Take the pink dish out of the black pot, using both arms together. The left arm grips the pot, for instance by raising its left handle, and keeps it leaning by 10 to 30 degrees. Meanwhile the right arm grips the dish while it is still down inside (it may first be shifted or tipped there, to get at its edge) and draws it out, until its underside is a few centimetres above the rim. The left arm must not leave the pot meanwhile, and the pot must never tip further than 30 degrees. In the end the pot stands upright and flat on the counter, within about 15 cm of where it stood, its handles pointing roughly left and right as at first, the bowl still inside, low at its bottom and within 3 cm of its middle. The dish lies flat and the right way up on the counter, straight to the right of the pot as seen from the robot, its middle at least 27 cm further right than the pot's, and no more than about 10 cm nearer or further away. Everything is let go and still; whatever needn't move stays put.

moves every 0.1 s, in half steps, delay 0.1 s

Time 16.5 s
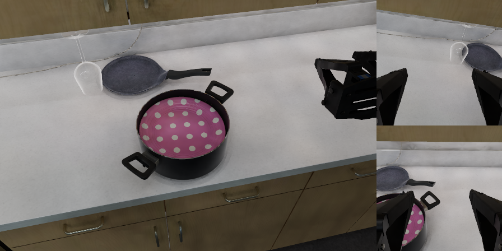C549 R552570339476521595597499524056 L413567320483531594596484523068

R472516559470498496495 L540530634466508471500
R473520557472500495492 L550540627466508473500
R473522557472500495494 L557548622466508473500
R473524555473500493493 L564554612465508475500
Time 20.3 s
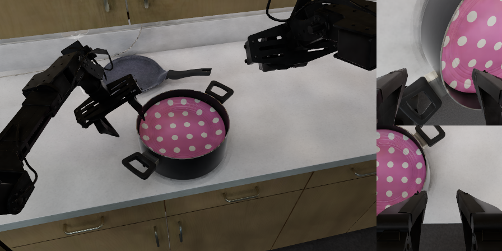C549 R538596368487577562598500520030 L465642369533593515584464540068

R484544504486504521500 L501570480492504514500
R485554509483508525500 L505580483494502509500
R482564508480508530500 L506596485493502504500
R477568510479508534500 L486588474489498510500
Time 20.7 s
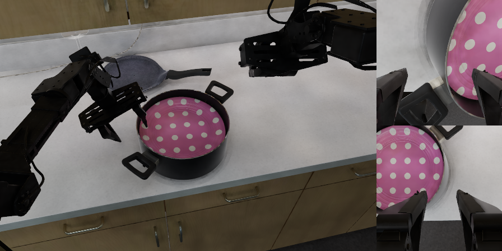C549 R534603368477580556597515518030 L466648368528595515587468538068

R479568511478510536500 L467566460485496517500
R477568510478512536500 L472546466488496513500
R477568510479512534500 L482524481494498507500
R477568510477510533500 L499526496
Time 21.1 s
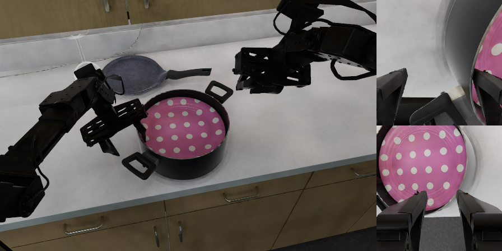C549 R528614369463580547592537511030 L464657364523597511588475541068

R477568510476510535500 L511532505
R477568509476510535500 L516544508495500503500
R479560509479510534500 L522554504493500502500
R486544507486506523500 L517550498493500502500
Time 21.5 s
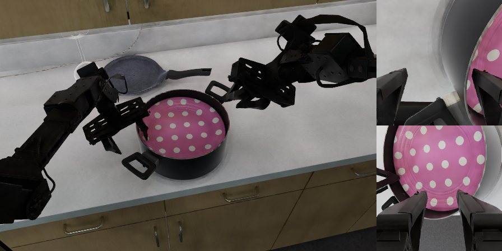C549 R523625370448577538583555501030 L466658366522597512588475541068

R489536503489506520500 L508548494493500502500
R491532504489506518500 L500544494
R493532504490504516500 L496544491
R497528503490504514500 L496540491
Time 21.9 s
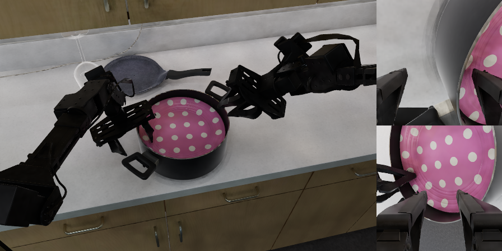C549 R519632371440573534576565495030 L468661367521597511588476541068

R497522503493502513500 L496540491
R501516502496502507500 L496538491
R506510502 L498540491
R506504502 L498544491
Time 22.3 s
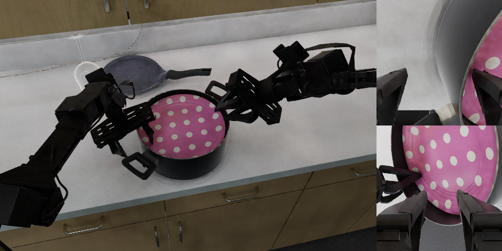C549 R518634371437570533572569491030 L468662367521597511588476541068

R506506500 L498548491
R508504502 L498546491
R506504500 L498540491
R506504500 L499534489
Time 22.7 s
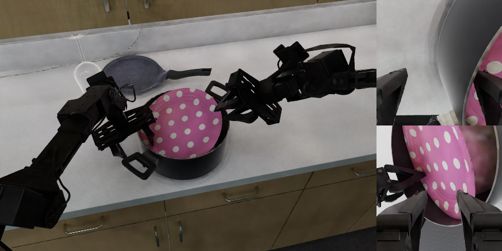C549 R518635371437570533572569491030 L468665367521597511588476541068

R504504499 L499530489
L499530489
R501502498 L499530489
L500524492
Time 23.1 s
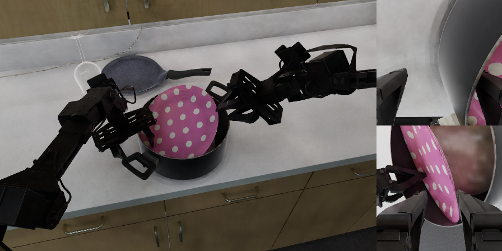C549 R519635371436570533572569491030 L468666367521597511588476541068

L498514493
L498514493
L498512493
L498512493
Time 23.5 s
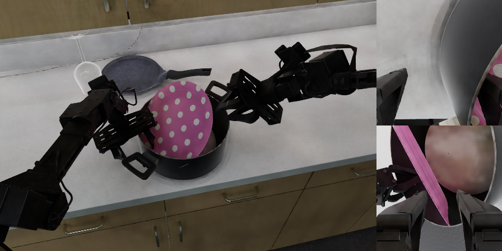C549 R519635371436570533571569491030 L468668367521597510588477541068

L497506495
hold
hold
hold
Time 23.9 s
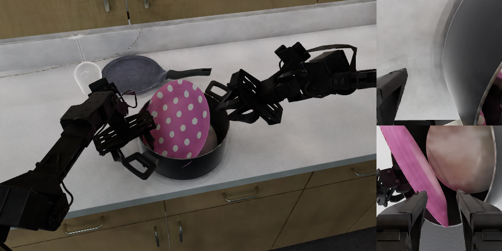C549 R519635371436570533571569491030 L468669366521597509588477542068

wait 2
R505476497503502497500
R506452491508502494500 L501496502
R484434504517502484500 L501496502
R462428521524502477500
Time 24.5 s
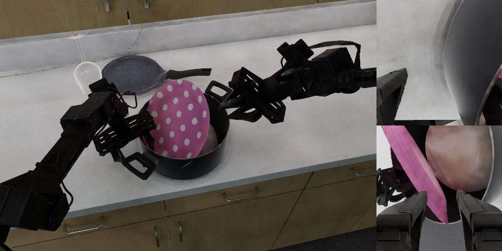C549 R520632371439571535574567490030 L468669366521597509588478542068

R457450516521498483500 L501498504
R461470517515496491500 L501498504
R474488522509498498500
R474504528506500500500
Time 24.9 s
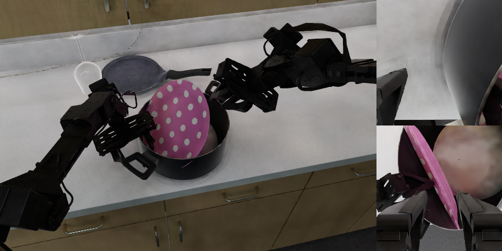C549 R515626373446574541579561496030 L468669366521597509588478542068

R468522527
R461530525
R460530527
R460528527
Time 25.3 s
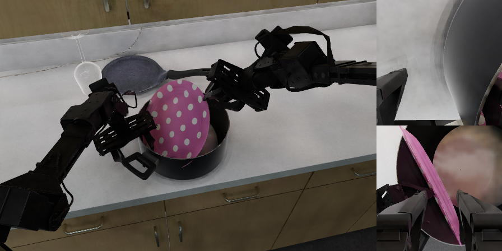C549 R511631377447573542579561495030 L468669366521597509588478542068

R461528525
R471516517 L502468501
R481502510 L501440502
R487492509 L505420503
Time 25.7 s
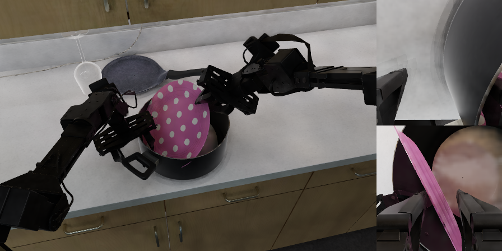C549 R507637380447574542579560495030 L468669366521598508588478542068

R490490508 L508396510
R490492506 L509386513507500498500
R491492504 L511388513507502498500
R497496503 L502398509515488500500
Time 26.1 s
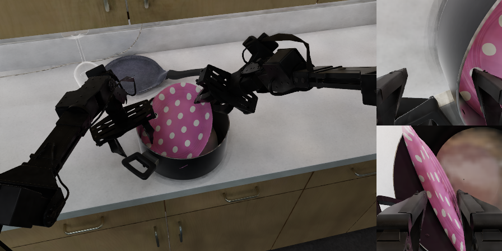C549 R507636380446573542579561496030 L468658365521598507588479542068

R502502501 L493406502521474499500
R513510499 L491422487529468499500
R521518499 L492442469530468497500
R528524495 L494462453530470497500
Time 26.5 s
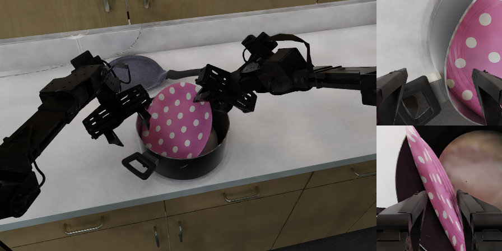C549 R506636381445572543579561499030 L467646364519596520580473553068

R534528494 L498476444532472496500
R534526494 L499482440534476494500
R531524493 L499484440535478493500
R522518493 L497486439535480491500
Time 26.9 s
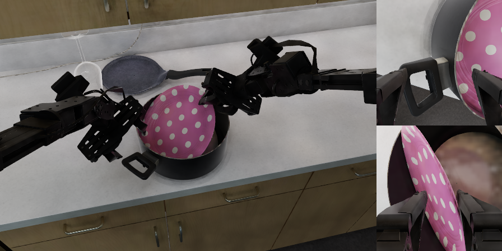C549 R510639381445572543579561499030 L467644355516590541569460560068

R517516492 L495486439536480489500
R512512493 L495488439535482486500
R510512492 L496492435535486484500
R510510492 L496494435534488482500
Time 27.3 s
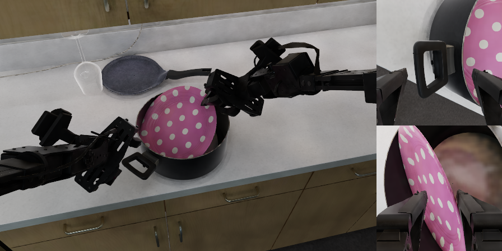C549 R511639381445572543579561498030 L466642347516579559558444559068

R510510492 L497496433534488482500
R508508494 L498500437532490479500
R507506498 L499506442531490477500
R502502499 L500516459531492475500
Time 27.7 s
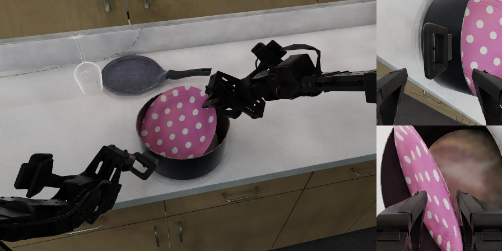C549 R512641380446572543579561497030 L466641336520560578542423548068

L501532471529492476500
L502546484522494477500
L503550490517496482500
L502544494514498485500
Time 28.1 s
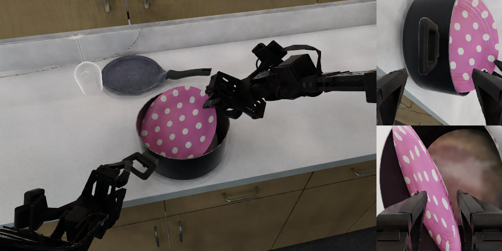C549 R512641380446573542579561497030 L467642334523541588527410535068

L499532496508500492500
L499526498506500493500
L498526499506500493500
L496526499508498492500
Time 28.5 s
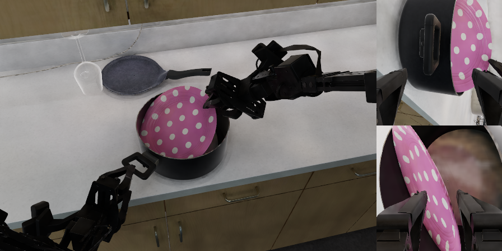C549 R512641380446573542579561497030 L468646335526531591519406527068

L494528498508498492500
L494528500506498491500
L494526498506498493500
L491520496
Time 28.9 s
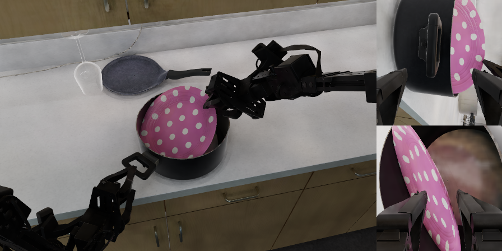C549 R512641380446573542579561497030 L469649337528523593512403521068

L492516492
L490514491
L492514492
L492516490
